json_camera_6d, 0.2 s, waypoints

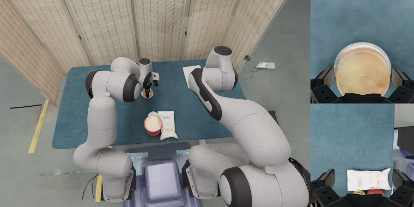R 258 -41 950, 0 50 87, 3 87 -50, 85. L -58 -87 1333, 1 51 86, 5 86 -51, 85. Camera 1123, -1 -51 -86
{"right": {"position": [0.258, -0.041, 0.950], "rotation": [1.000, -0.023, 0.017, 0.028, 0.867, -0.498], "gripper": 0.085}, "left": {"position": [-0.058, -0.087, 1.333], "rotation": [0.998, -0.054, 0.016, 0.055, 0.856, -0.514], "gripper": 0.085}}

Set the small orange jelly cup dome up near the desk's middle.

{"right": {"position": [0.258, -0.041, 0.950], "rotation": [1.000, -0.023, 0.017, 0.028, 0.867, -0.498], "gripper": 0.085}, "left": {"position": [-0.059, -0.094, 1.323], "rotation": [0.998, -0.053, 0.017, 0.054, 0.856, -0.515], "gripper": 0.085}}
